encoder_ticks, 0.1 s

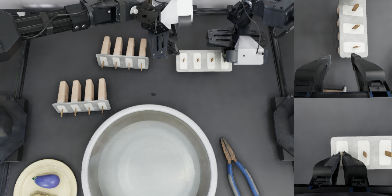R joints -43 2 28 10 68 -136, 188 -220 109, -19 2 -98, 3 100 2, 2. L joints 27 27 -8 -25 42 43, 219 -76 131, -1 -58 -81, -100 1 1, 35. Camera -149 3 795, 30 1 -95, 0 -100 -1
1559,2069,2361,2158,2821,499,2,2354,2357,1953,1761,2521,2534,35

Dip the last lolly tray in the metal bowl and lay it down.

1654,1992,2449,2059,2723,624,0,2349,2339,1951,1761,2522,2528,36
